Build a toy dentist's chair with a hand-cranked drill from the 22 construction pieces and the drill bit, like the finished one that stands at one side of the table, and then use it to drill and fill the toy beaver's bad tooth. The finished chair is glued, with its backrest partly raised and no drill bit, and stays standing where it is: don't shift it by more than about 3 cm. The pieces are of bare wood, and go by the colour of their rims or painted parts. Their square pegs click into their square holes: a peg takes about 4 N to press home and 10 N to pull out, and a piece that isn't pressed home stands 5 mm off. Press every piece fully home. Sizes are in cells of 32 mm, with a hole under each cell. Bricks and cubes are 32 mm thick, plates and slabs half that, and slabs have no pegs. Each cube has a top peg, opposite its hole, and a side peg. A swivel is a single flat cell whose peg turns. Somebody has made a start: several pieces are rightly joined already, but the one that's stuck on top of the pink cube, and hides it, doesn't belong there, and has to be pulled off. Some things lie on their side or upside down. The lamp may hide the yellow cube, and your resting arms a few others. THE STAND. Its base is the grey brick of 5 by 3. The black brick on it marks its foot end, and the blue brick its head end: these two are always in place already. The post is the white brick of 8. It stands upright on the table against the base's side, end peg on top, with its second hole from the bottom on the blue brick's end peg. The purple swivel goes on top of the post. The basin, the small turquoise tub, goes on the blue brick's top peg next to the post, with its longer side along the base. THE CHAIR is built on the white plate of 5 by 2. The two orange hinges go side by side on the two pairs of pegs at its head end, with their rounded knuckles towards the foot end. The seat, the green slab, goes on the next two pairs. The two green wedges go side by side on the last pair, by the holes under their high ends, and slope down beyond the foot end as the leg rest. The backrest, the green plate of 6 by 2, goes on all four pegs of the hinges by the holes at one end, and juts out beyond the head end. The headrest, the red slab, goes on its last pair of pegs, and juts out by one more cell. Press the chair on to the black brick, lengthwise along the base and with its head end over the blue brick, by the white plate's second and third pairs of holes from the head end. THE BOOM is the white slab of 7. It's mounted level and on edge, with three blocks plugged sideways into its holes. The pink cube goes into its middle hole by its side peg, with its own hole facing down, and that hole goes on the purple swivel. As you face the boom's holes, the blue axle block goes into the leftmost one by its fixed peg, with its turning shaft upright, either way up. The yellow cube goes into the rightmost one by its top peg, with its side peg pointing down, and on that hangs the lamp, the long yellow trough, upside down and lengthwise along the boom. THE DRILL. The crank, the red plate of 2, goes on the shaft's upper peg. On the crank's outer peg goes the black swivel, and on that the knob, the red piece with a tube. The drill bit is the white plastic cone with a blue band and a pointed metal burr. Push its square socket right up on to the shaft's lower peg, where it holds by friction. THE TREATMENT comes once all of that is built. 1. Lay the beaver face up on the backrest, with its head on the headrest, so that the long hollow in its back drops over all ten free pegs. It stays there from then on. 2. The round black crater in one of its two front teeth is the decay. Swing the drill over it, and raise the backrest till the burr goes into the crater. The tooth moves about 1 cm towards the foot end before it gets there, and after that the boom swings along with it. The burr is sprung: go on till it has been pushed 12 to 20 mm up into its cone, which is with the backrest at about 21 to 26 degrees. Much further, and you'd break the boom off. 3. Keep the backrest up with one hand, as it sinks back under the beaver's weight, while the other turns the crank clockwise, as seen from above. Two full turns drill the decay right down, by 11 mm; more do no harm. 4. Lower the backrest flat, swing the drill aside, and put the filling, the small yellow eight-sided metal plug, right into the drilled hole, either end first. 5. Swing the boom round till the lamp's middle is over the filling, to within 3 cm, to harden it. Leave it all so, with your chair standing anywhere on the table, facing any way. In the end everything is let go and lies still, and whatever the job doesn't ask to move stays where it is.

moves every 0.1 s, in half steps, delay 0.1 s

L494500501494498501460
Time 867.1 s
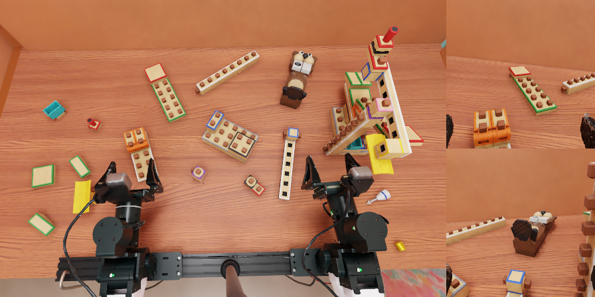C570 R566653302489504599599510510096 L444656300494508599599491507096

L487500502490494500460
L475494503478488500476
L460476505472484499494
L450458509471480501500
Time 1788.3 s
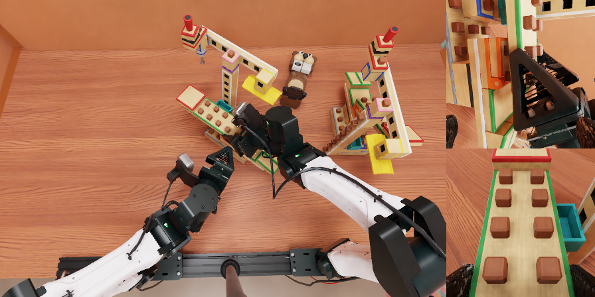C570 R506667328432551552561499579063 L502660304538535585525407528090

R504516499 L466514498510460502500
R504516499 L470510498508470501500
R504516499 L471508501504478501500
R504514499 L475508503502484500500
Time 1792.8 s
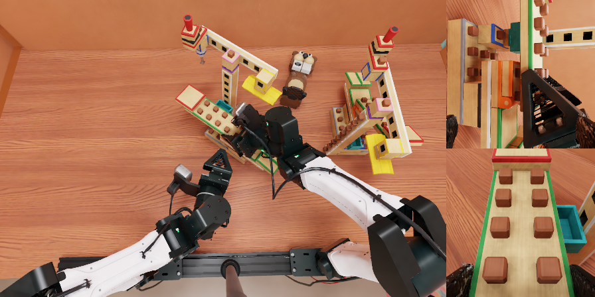C570 R506667328432551553560499580063 L498663304521532593520406528090

R499490506
R499490504
R499490504
R499490504
R499490504
R499490504
R499490504
R499492504
R499492504
R499492504
R499494504
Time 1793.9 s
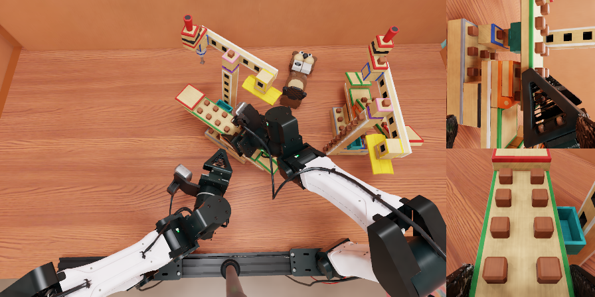C570 R506667329432550553561498580063 L498663304521532593520406528090

R499492504
R499494504
R499494504
R499494504
R499492504
R501492504
R501492506502502500490
R501492506
R502490509504504501490
R501490506
R501492506
R502494502
R502494502
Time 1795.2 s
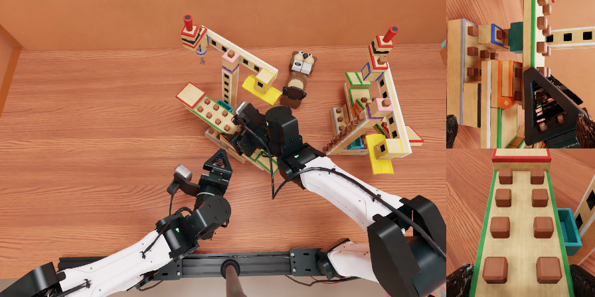C570 R506666329432550554561497579063 L498663304521532593520406528090

R500494502
R500494502
R502494502
R500496502
R500494502
R500494502
R500496502
R500496502
R500496502
R500496502
R500496502
R500496502
R500496502
R500496500
R500496500
R500496500
R500496500
R500496500
R500496500
R500496500
hold
R500496500
R500496500
R500498500
R500500500
R500502500498500500490
R500504498
R500506498
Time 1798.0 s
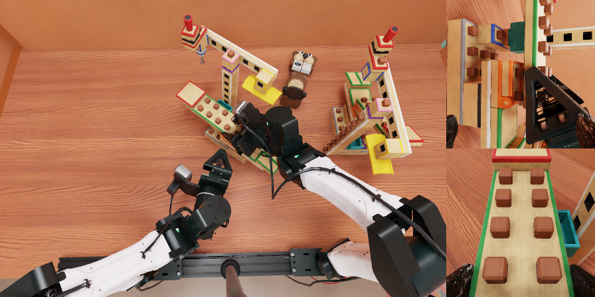C570 R506666330432549555562497578063 L498663304521532593520406528090

R500506498
R500508498
R500510498
R500510498
R500512498496498497490
R500514498
R500516498
R500518498
R500518498494498497490
R500520498494500497490
R500518498
R500518498
R500518498
R500518498
R500518498
R500516498
R500512498
R500510498
R500510498
R500510498
R500510498
R500510498
R500510498
R500510498
R500510500
R498510498498498500490
R499510496
R499510494496496499490
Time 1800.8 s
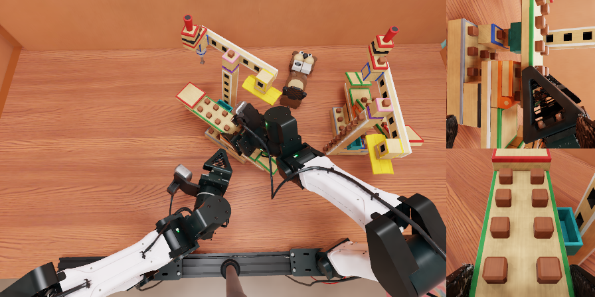C570 R506667330433550554562498578063 L498663304521532593520406528090

R498510491496496499490
R498510491496496499490
R500510492496496499490
R501510496496498497490
R504512499496500497490
R506512501497502495490
R510514502499504496490
R506512499497502495490
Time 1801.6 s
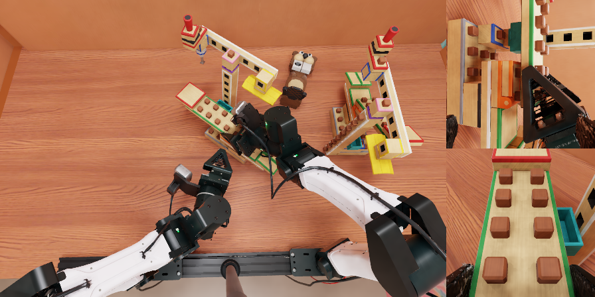C570 R506667330433550554562498579063 L498663304521532593520406528090

R503514496496500497490
R501512494496496499490
R498512489496494499490
R501512494496498499490
R505514497496500497490
R503514494
R503514494
R503514496
R505514497
R503514494
R503514494
R503514494
R505514495
R505514497
R503514496
R503512494
R501512492496498497490
R502512490
R502512490496496499490
R505512493496500497490
R509514496497502495490
R505512493496498497490
R502512488496496499490
R506512491496498497490
R509514496497502495490
R506512491496500497490
R503512486496496499490
R506512491496498497490
R511514494497502495490
R508512491496500497490
R504512489496498497490
R506512489
R508514491
R506514491
R506512491
R506514491
R506512491
R508512491
R508512491
R506512491
R508514491
R506512489
R505512487496496499490
R503512484494496499490
R503512484494496499490
R508512487496500497490
R514514492497502495490
R514514492497502495490
R512514492497502495490
R508514487496498497490
R503512482494496499490
R503512482494496499490
R503512482494496499490
R503512482494496499490
R509514485494498497490
R514514490497502495490
R513514494497504495490
R513514494499504496490
R513514494499504496490
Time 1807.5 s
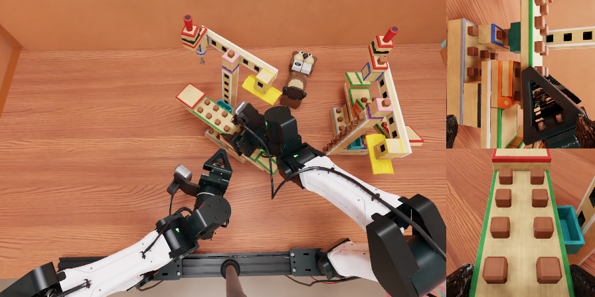C570 R506667329433551554562499579063 L498663304521532593520406528090

R510514490496500497490
R507514487
R508514487
R508514489
R508514489
R508514489
R508514489
R508514489
R508514489
R508514489
R506512489
R506512489
R506512491
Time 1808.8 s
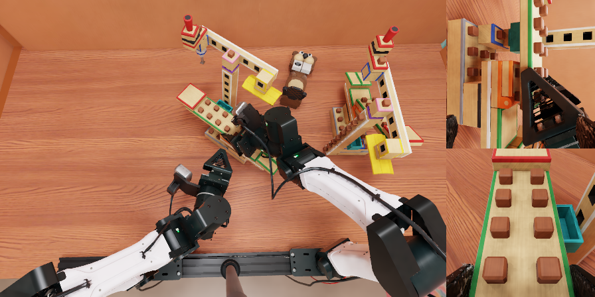C570 R506667329433551554562498579063 L498663304521532593520406528090

R505514493
R507516493496500497490
R509518496497500495490
R505520493494500497490
R504520491490500500490
R505522493492500499490
R507524495497500495490
R505524493492500499490
R504526491488502500490
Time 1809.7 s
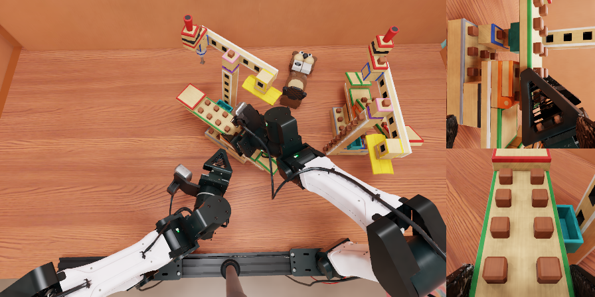C570 R506667329433551554561497579063 L498663304521532593520406528090

R505528493490502498490
R507530495493502495490
R507532493491502496490
R505532493490502498490
R503522493492502500490
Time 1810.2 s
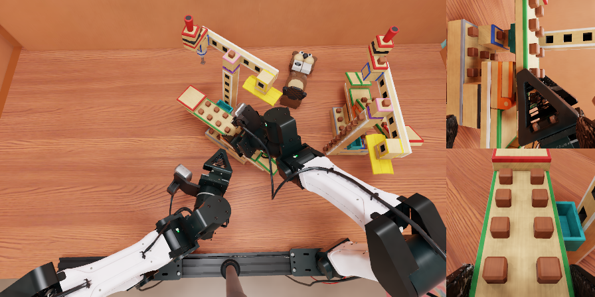C570 R506668329434552554561497579063 L498663304521532593520406528090

R505522493492502500490
R505522493492502500490
R503522493490500500490
R503522493490500498490
R503522494492502500490
R503520494492500500490
R505522493490502498490
R503522493490502498490
R503520494492502500490
R506532491490502498490
R511544486486502497490
R514556482483502495490
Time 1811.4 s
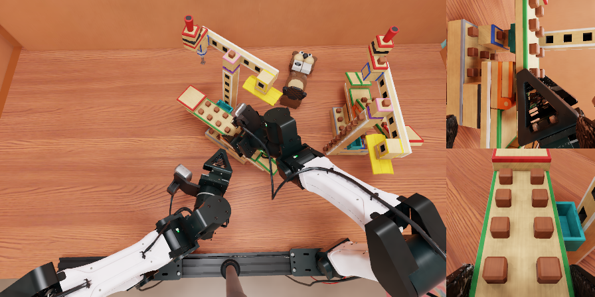C570 R506668329433552554561497579063 L498663304521532593520406528090

R516566479481502494490
R517574477479502494490
R519584473475502491490
R522592470473504491490
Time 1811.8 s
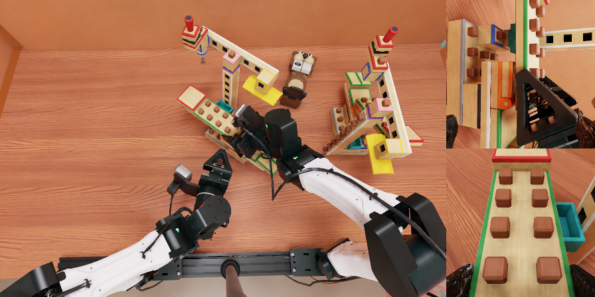C570 R506669329433550555561496579063 L498663304521532593520406528090

R524596470472504489490
R524598468472504489490
R525602466470504488490
R527604464468504488490
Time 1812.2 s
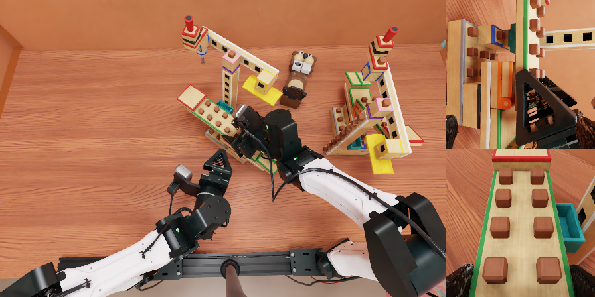C570 R506669329433549555561496579063 L498663304521532593520406528090

R527608462466504486490
R530612461466504486490
R530612461463504483490
R530612461459504478490
R530610461464504477490
R528610460471502478490
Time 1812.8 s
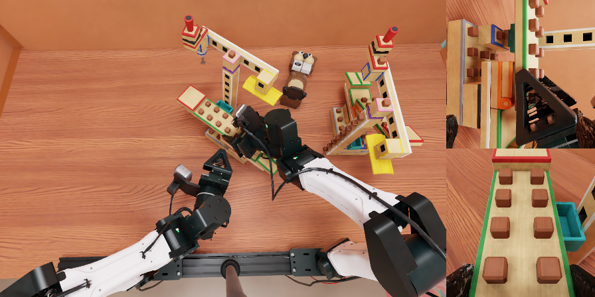C570 R506669329433551554561497579063 L498663304521532593520406528090

R528610460477502481490
R528610458478502486490
R528610458476504489490
R528608460471504491490
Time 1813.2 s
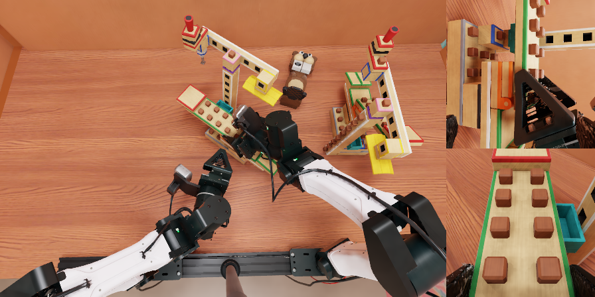C570 R506669329432548556561495579063 L498663304521532593520406528090

R528610460465504491490
R527610462461504493490
R529610463457506490490
R529610463454506485490
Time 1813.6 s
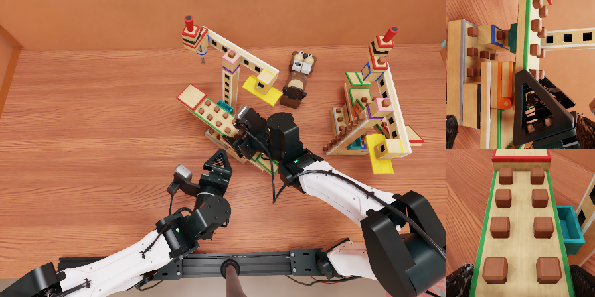C570 R506669329431546556561496579063 L498663304521532593520406528090

R529608463455504479490
R529606463457504478490
R529606463467504480490
R527606462475504483490
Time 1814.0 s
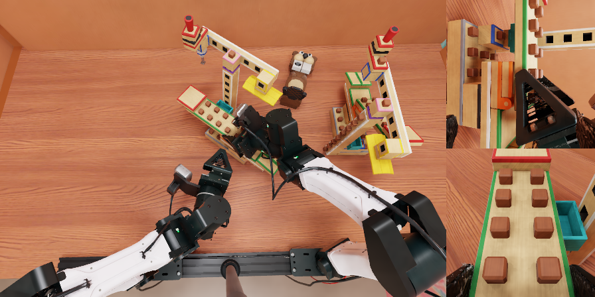C570 R506669329432550553561499579063 L498663304521532593520406528090

R530606461475504483490
R528608460471502482490
R528608460471502482490
R528606460471502482490
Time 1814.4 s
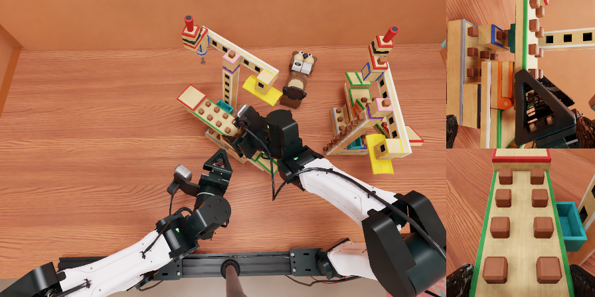C570 R506669329431549554561499579063 L498663304521532593520406528090

R528608460471504482490
R528608460469504482490
R528606460469504482490
R528606460469504482490
R528610458469504482490
R530612459467504480490
R530616457465504481490
R533618455461504482490
R533622453465504479490
R534626451468504474490
R536628452464504477490
R536628452459506482490
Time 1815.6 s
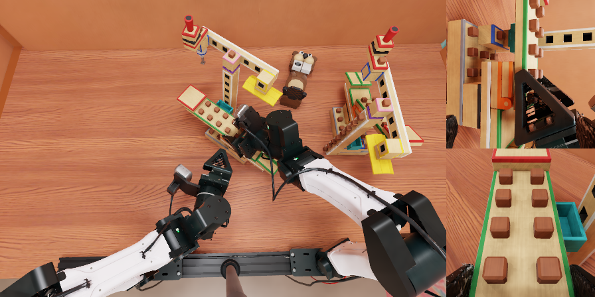C570 R506669329431549554561498579063 L498663304521532593520406528090

R536628450461504478490
R536628450466504475490
R536626450466504475490
R536626450464504477490
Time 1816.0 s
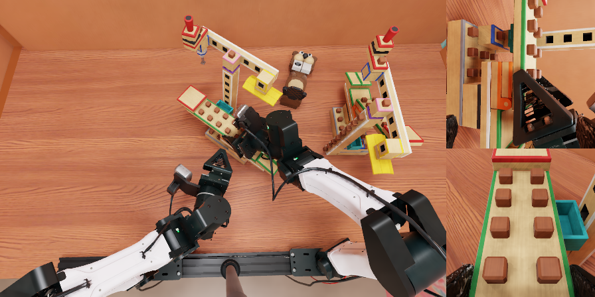C570 R506670329431549554561499579063 L498663304521532593520406528090

R536626450464504477490
R536624450464504477490
R536626450464504477490
R536624450464504477490
R536624450464504477490
R536624450464504477490
R536624450464504477490
R536626450464504477490
R536626450464504477490
R536626450464504477490
R530606457469504480490
R527588464474502485490
R522570470480502488490
R517558477484500489490
R514544482487500492490
R510526490493500495490
R505510495496500497490
R502496498500500500490
R502496498
hold
R502498498500500500528
R502498498500500500528
R502498498500500500523
R496478509507500503500
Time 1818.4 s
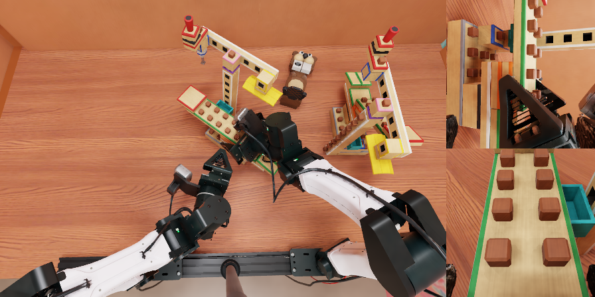C570 R507673327433552552561501579090 L498663304521532593520406528090

R496476511507500503500
R496476511507500503500
R496476511507500503500
R496474511509500504500
R496474511509500506500
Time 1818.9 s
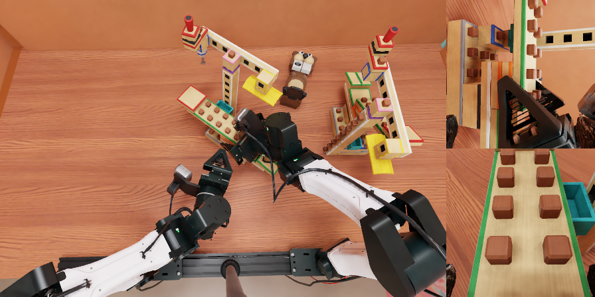C570 R507673327433553552561501579091 L498663304521532593520406528090

R496476511509500504500
R496474511509500504500
R495474513509500506500
R495474513509500506500
R495474513509500506500
R495474513507500503500
R495474513507500503500
R495474513509500506500
R495470515509500506500
R495472513509500506500
R495472513509500506500
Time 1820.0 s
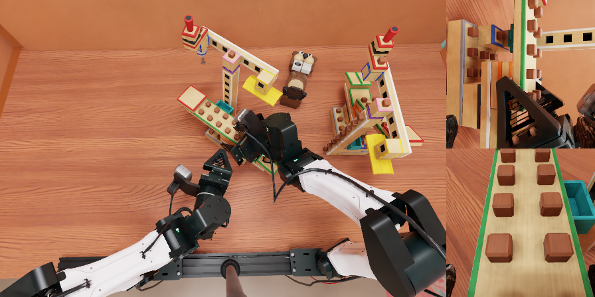C570 R507673327433553551561501579091 L498663304521532593520406528090

R495472513509500506500
R495472513509500506500
R495472513509500506500
R495472513509500506500
R496476511507500503500
R496480509506500503500
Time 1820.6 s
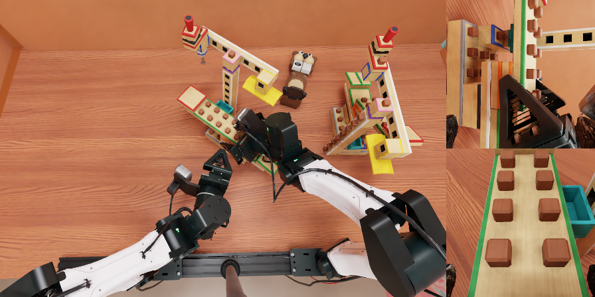C570 R507672327432552552561500579091 L498663304521532593520406528090

R496480509506500503500
R496480509506500503500
R496480509
R496480509
R496480509
R499482508
R497484507
R499484508
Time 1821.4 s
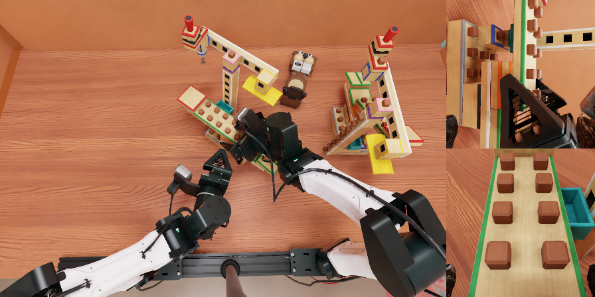C570 R507672327432551553561500579091 L498663304521532593520406528090

R499484508
R499486506
R501482504
R504478503
R516464493
R525454484
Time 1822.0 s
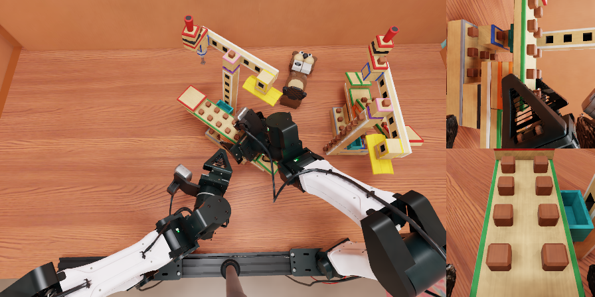C570 R507671327432551552561500579091 L498663304521532593520406528090

R533442478499502506500
R539444475494506511500
R536450472484512519500
R532456469475516526500
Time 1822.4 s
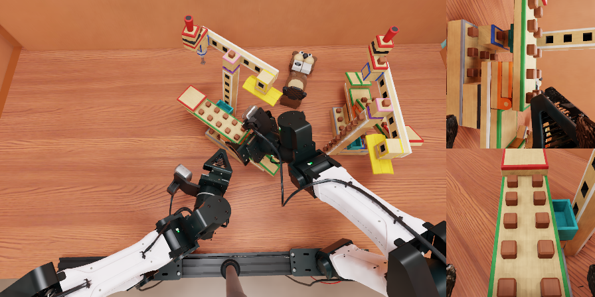C570 R511661323431549553562502578091 L498663304521532593520406528090

R529468465464520530500
R529474465459522533500
R527476464457522535500
R527480462457522535500
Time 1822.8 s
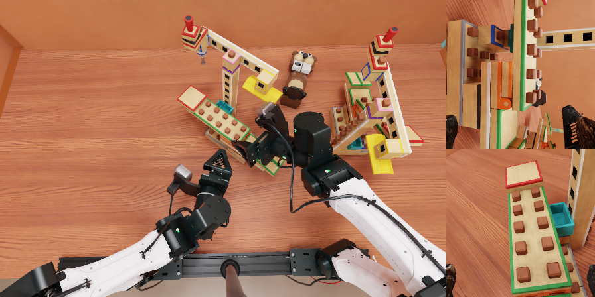C570 R515653319429545553567522571091 L498663304521532593520406528090

R528482460455522534500
R526484458455522534500
R526486458455522534500
R524488458453522536500
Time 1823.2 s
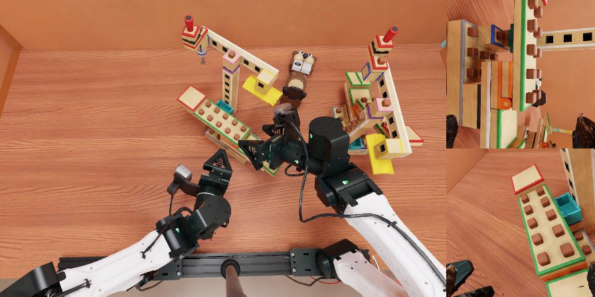C570 R519646313426542553568545558091 L498663304521532593520406528090

R525490462453522532500
R527490466454522530500
R531484496467522514500
R534474523479522502500
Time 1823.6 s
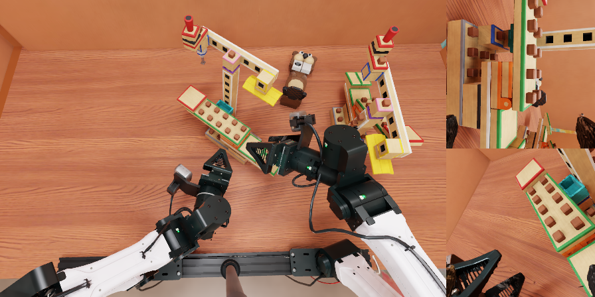C570 R522642307426543552565565539091 L498663304521532593520406528090

R537460554497518483500
R543458573506516469500
R537474562509512471500
R543480565515508464500
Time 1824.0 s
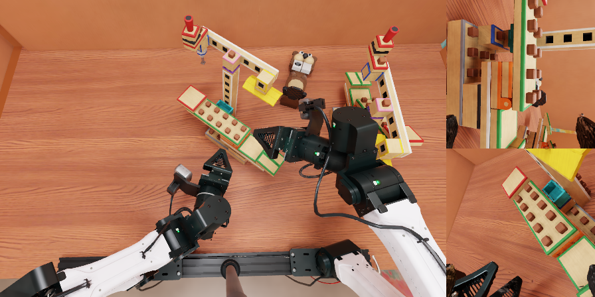C570 R527637313433550554571564530091 L498663304521532593520406528090

R551482566512508456500
R542484557513506464500
R548484560514504460500
R558486560509502453500
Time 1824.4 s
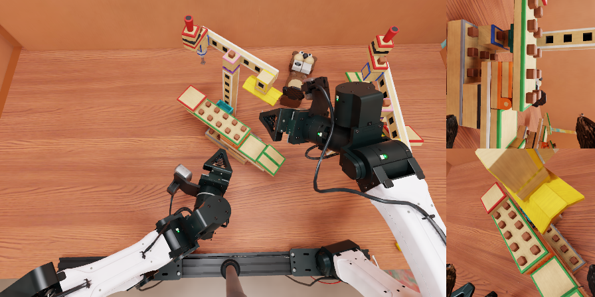C570 R531634321443559557581550530091 L498663304521532593520406528090

R568484574510502447500
R572486572511498443500
R575492569507498442500
R577496567505496442500
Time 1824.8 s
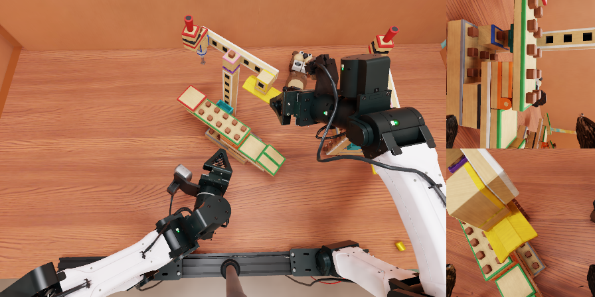C570 R539631330458570557590529531091 L498663304521532593520406528090

R573506575500504443500
R570516580498512447500
R554518561499512461500
R550526558498520465500
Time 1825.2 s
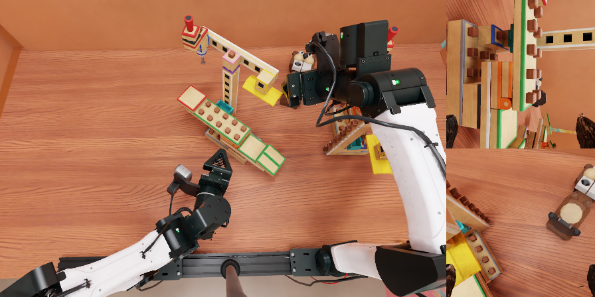C570 R548631341476578557595507530091 L498663304521532593520406528090

R547528564498526467500
R543526561497526471500
R541536565497530471500
R536536568500534469500
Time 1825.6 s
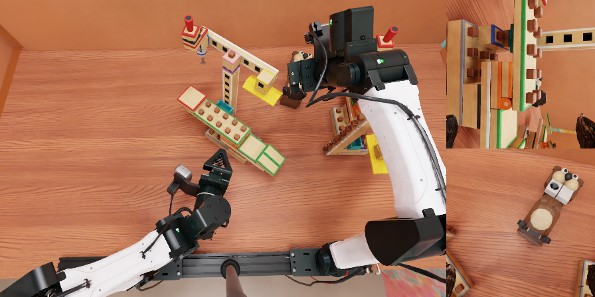C570 R553635351493581558598494521091 L498663304521532593520406528090

R530528557501530474500
R531534561501534472500
R536534568504538468500
R529528552505532474500
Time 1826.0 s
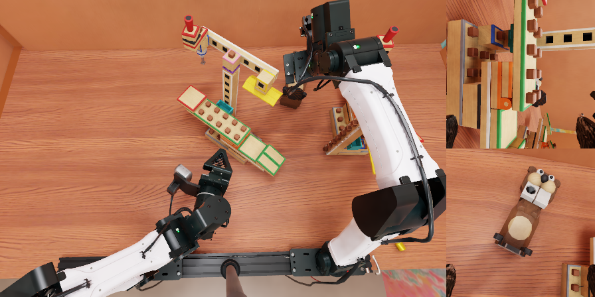C570 R556640361510581558598482508091 L498663304521532593520406528090

R530544546502532478500
R529546550505534483500
R522538545507530485500
R518558534501526496500
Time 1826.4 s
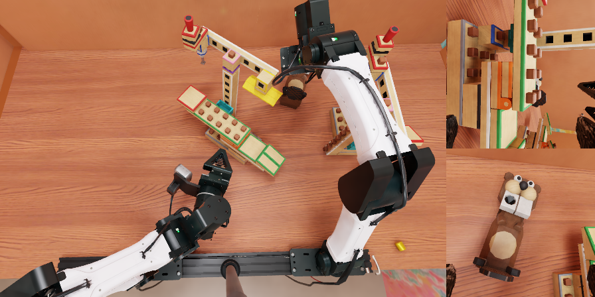C570 R559647369525578557596473495091 L498663304521532593520406528090

R514566531500526508500
R513568531502524513500
R513582527498524520500
R516594521495524526500
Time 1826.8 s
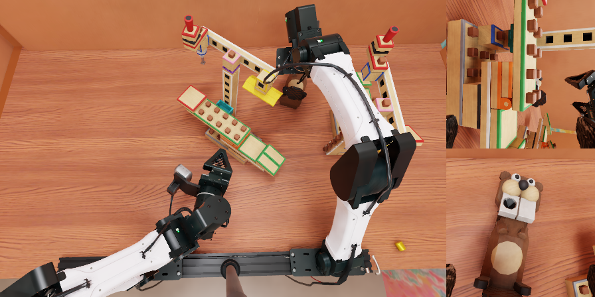C570 R559655374528579555596476485091 L498663304521532593520406528090

R520594514491524525500
R521602506487522524500
R516600503488520522500
R514590499488518520500
